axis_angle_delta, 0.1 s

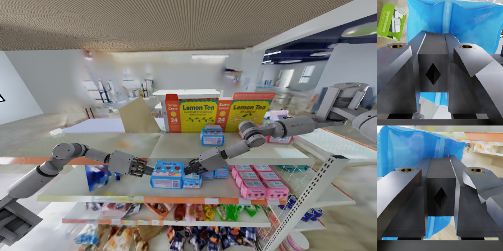R 469 25 344, 10 80 -59, 11 -60 -79, 0. L 463 184 345, -4 -93 -36, 11 -36 92, 0. Base. Camera 96 -1 779, 90 2 -44, 1 -100 -1

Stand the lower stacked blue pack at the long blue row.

right position: -0.2 0.4 -1.1; rotation: 0.95 -0.26 0.15 1.4
left position: -0.2 0.3 -1.1; rotation: -0.51 -0.86 -0.03 0.4
base: 0.0 0.0 0.0
